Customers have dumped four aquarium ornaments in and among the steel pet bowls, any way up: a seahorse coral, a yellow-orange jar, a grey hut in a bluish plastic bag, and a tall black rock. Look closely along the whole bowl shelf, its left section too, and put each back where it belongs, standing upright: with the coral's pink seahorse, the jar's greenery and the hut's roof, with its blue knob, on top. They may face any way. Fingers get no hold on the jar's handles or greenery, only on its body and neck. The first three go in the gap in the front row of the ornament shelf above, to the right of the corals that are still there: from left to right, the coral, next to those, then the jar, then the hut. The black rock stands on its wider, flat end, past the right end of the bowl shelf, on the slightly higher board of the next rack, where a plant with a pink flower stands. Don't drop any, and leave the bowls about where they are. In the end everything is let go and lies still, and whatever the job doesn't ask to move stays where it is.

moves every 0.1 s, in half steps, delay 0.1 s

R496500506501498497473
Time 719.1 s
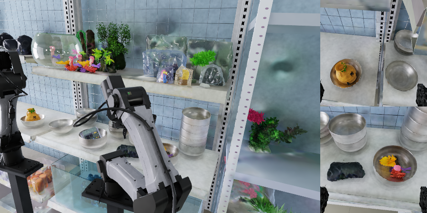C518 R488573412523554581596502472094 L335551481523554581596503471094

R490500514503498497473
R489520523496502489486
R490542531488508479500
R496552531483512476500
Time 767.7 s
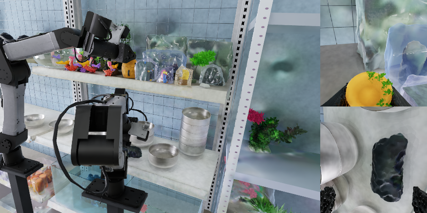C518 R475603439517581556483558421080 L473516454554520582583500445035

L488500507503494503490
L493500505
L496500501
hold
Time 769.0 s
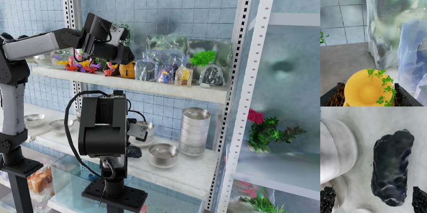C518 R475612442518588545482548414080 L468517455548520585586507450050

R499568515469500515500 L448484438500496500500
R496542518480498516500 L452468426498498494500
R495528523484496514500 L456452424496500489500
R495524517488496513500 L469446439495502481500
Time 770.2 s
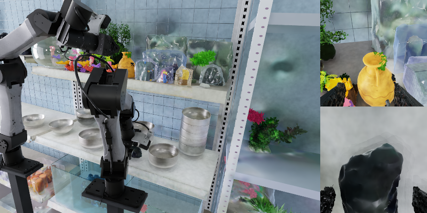C518 R476622444513596527477529407080 L459509440550519584585505448050

R496504501 L516500490497500492500
R497504499499498503460 L509496495497500492500
R499504498498500501460 L504490499497500492500
R499504498498500501460 L498488501498500494500
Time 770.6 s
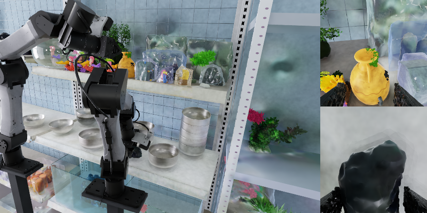C518 R475622445511595528478529407059 L461511439551519584585504448050

R501504496498500501460 L498492501
R501504496497500499460
R501504496497500499460
R502500495499502498490
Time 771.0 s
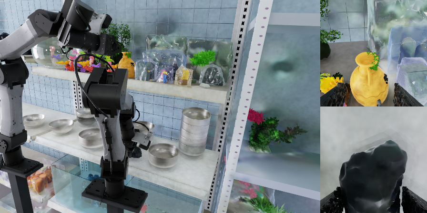C518 R475622445511595528478529407059 L461509439551519584585501448050

R507498495502502495490
R511478496515504488490
R515460495527506482490
R514440497541506477490
R508426504549504476490
R502440506543504483490
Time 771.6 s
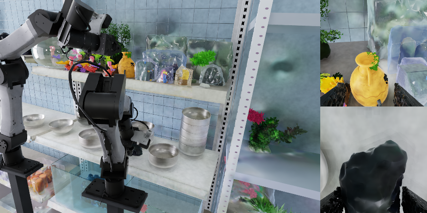C518 R475615444517588544483547413059 L461509439551519584585501448050

R503456503531504487490
R507476502518506491490
R510484503512508493490
R508486505511508496490
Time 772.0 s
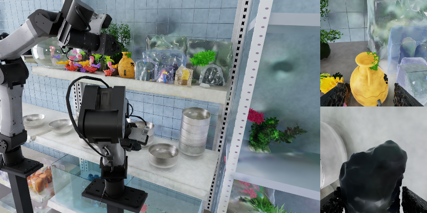C518 R475612444519585549485552416059 L461509439551519584585501448050

R508486505511508496490
R506486506511506496490
R506484506513506495490
R506486506511506496490
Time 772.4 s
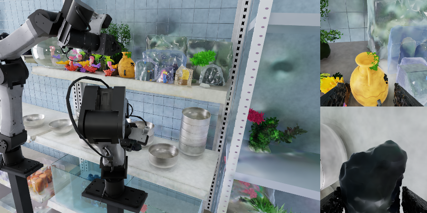C518 R475612443520584550484553417059 L461509439551519584585501448050

R505488509509504497490
R505492509506504498490
R501494508
R498496507
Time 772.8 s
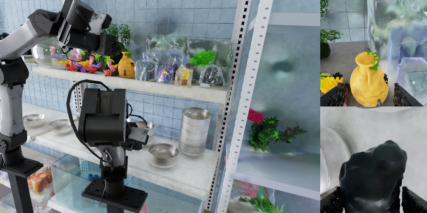C518 R476611443523583551483555418059 L461509439551519584585502448050

R498496507
R498496507
R499498504
hold
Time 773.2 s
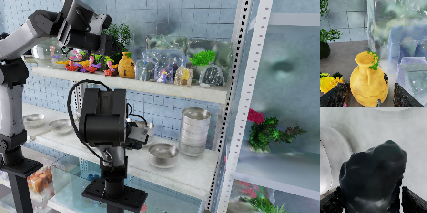C518 R476610444522582553483557419059 L461509439551519584585502448050

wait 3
R502502493497496499490
R503502486496492495490
R513492472498482488490
R522486454498472484490
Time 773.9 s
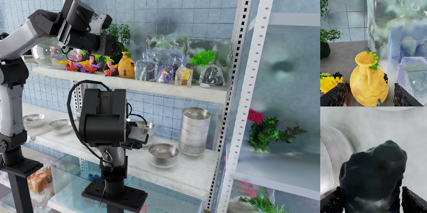C518 R476610444522581555486558420059 L461509439551519584585502448050

R543466442506468475490
R555454435509464467490
R567452438504470463490
R569456443498472458490
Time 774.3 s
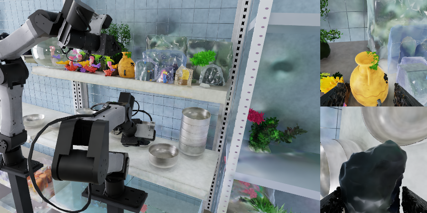C518 R488599436532568566498570428059 L461509439551519584585502448050

R567462450487474458490
R568452459487474458490
R573434465488472453490
R582422473490470448490
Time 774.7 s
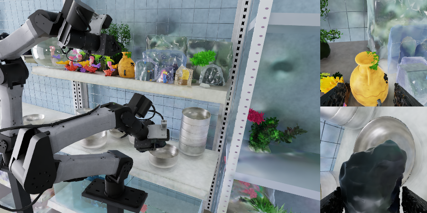C518 R505597424548567556506561421059 L461509439551519584585502448050

R597422469486466443490
R612422468484464438490
R631416455483462430490
R645408448483460423490
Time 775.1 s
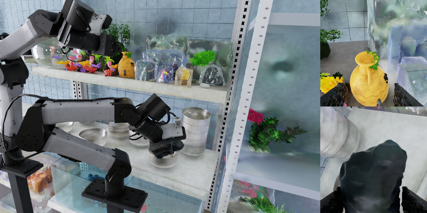C518 R525594409561565545514547413059 L461510439551519584585502448050

R653404434484458419490
R655404429485456416490
R655402427486452414490
R654402426485450412490
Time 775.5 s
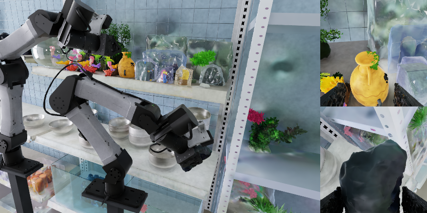C518 R545593394569557544526537411059 L461510439551519584585502448050

R660396432485450410490
R664396435484450408490
R667402457485452410490
R669406473484454414490
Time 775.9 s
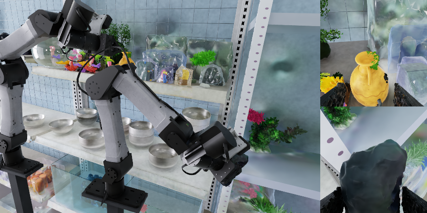C518 R571589379577539550546521414059 L461510439551519584585502448050

R662414514485456418490
R657420548487456422490
R639438590490460431490
R625456610494466443490
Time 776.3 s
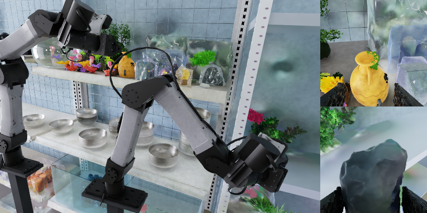C518 R599586380579520559560500420059 L461510439551519584585502448050

R590468604496476455490
R571474585497488463490
R542480564499494468490
R527486552499494475490
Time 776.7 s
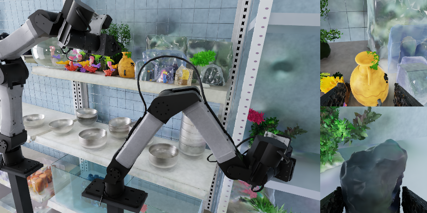C518 R611589397575510565566490426059 L461510439551519584585502448050

R515496531500494481490
R510506516499494485490
R506506506500496487490
R504508505501496491490
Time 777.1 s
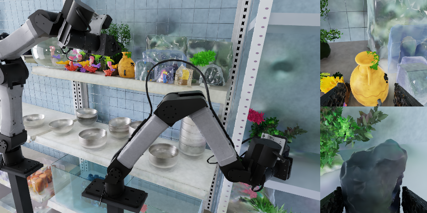C518 R612592399575508566566488426059 L461510439551519584585502448050

R502500506501494491490
R502498506502494493490
R500498506501494496490
R500498506501494496490
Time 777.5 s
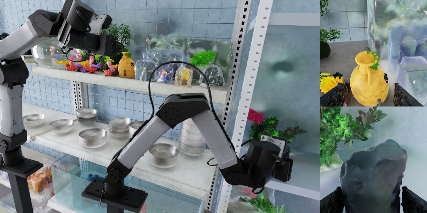C518 R612592399575507566566487426059 L461510439551519584585502448050

R500498506501494496490
R500498506501494496490
R500498506501494496490
R499498504
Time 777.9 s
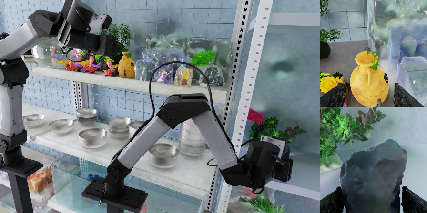C518 R613592399575506566566486426059 L461510439551519584585502448050

R499498504
R499498504
hold
hold
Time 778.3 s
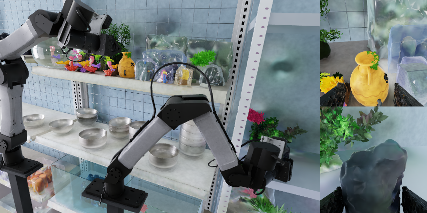C518 R613592400574505567567485427059 L461510439551519584585502448050

hold
hold
hold
hold
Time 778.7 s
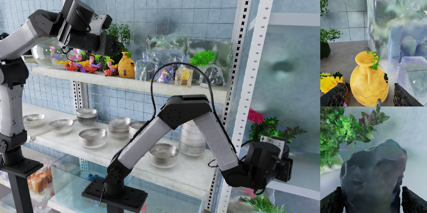C518 R612592400574505568567485428059 L461510439551519584585502448050

hold
R501504497
R499510498
R499510498
R499508498
R499508498501502502520
R499508498500502500520
R499508498501502502518
